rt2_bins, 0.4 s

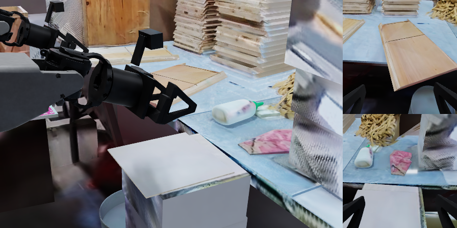R 451 -248 150, 93 1 -36, 1 -100 0, 89. L 440 252 139, 92 2 -38, 3 -100 2, 89. Camera 88 -841 408, 47 79 -38, 86 -51 1

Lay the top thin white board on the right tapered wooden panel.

0 104 146 123 83 116 141 40 128 126 128 128 128 128 2
